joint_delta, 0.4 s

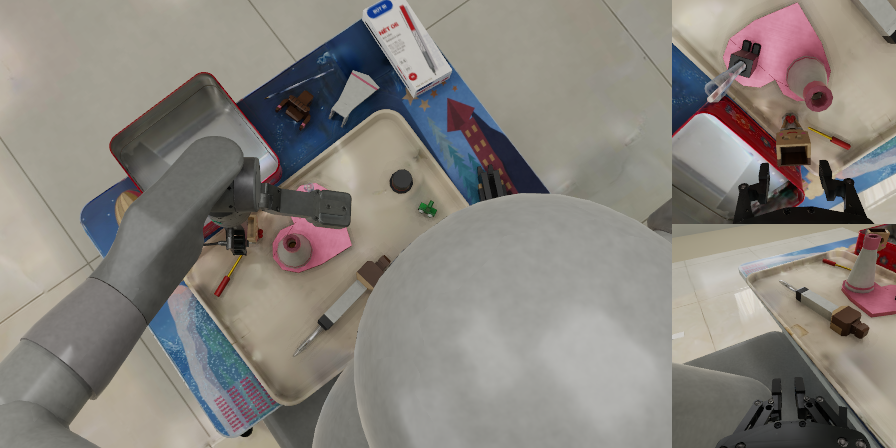R joints -5 42 -95 -58 3 -58 -28, 33 -116 46, 41 84 -34, 90 -44 0, 12. L joints -56 25 98 -88 17 31 -64, 329 71 120, 0 0 -100, -80 60 0, 48. Camera 107 74 1241, 13 -9 -99, -59 -81 0

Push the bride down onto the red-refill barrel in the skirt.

R500500500500500500500499 L504483528537480489537501
